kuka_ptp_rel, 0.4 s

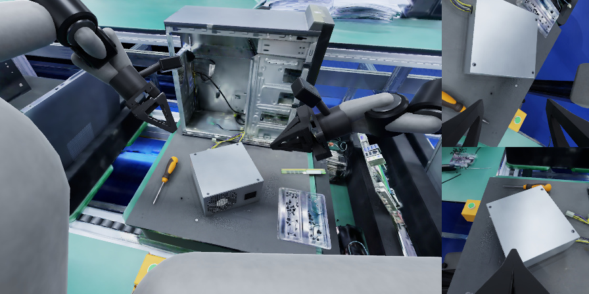R joints -59 79 -68 -128 50 6 -44, 388 -54 192, 2 84 -54, 100 -5 -5, 0. L joints -60 70 -46 -113 47 58 -74, 427 174 210, -19 -61 -77, -79 -37 49, 60. Torso joints 658. Base. Camera 61 55 507, 71 1 -70, 2 -100 0

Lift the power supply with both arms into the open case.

R: PTP_REL {A1 1.57, A2 -4.35, A3 1.03, A4 3.80, A5 -0.32, A6 0.38, A7 0.29}
L: PTP_REL {A1 2.40, A2 0.49, A3 0.06, A4 -0.17, A5 6.28, A6 0.87, A7 6.35}
